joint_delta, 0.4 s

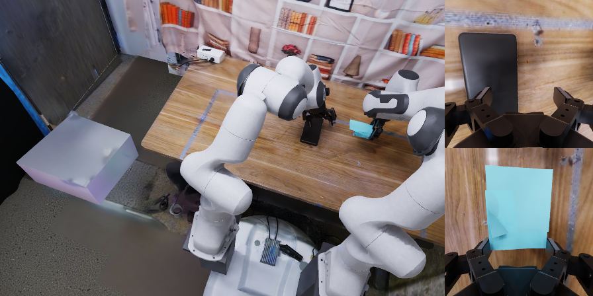R joints -34 19 33 -123 -16 138 -125, 565 -257 138, 0 0 -100, 100 1 0, 73. L joints -20 36 -3 -107 -37 145 -36, 592 -50 63, -1 -39 -92, -1 -92 39, 85. Camera -440 69 1249, 53 19 -83, 34 -94 0

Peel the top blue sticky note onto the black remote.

R500500500500500500500498 L718515306465170429840501
